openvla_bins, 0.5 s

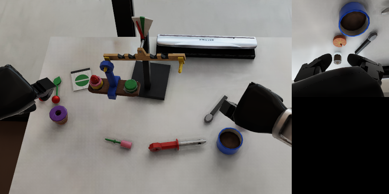R 219 31 715, 17 2 98, -96 -22 17, 31, tips -13 58 126, -14 97 123, -48 37 56. L -226 7 699, 23 23 95, 81 -59 -6, 18, tips 21 73 121, 24 97 125, 51 42 48. Camera 708, -4 -50 -87

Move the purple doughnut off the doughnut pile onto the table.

128 128 128 128 128 128 96 128 128 128 128 128 128 128 128 128 121 130 143 68 133 91 65 128 128 128 128 128 128 128 128 128
